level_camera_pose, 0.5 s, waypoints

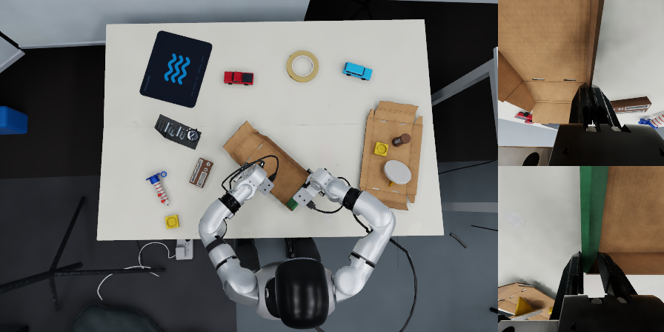R 214 1181 66, 1 100 -2, -73 2 68, 22. L -14 1181 116, -18 96 20, -67 3 -74, 2. Camera 1222, 0 99 11, 100 0 0
R553795266501600498427502568022 L497795279482596520433503426002

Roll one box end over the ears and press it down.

R554799266502600498426503567021 L497795279482596520433503426000
